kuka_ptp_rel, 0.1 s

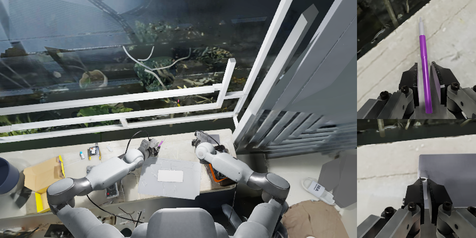R joints -13 54 -48 86 101 -22 52, 590 -126 12, 52 2 -85, 2 -100 0, 9. L joints 9 -43 59 -90 -76 25 -15, 549 121 11, 49 -33 -81, -55 -83 0, 17. Camera 52 10 1366, 45 -1 -89, -1 -100 1

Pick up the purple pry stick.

R: GRIP(0.0)
L: PTP_REL {A1 -0.11, A2 0.00, A3 -0.05, A4 0.01, A5 -0.05, A6 0.12, A7 0.05}
L: GRIP(0.0)
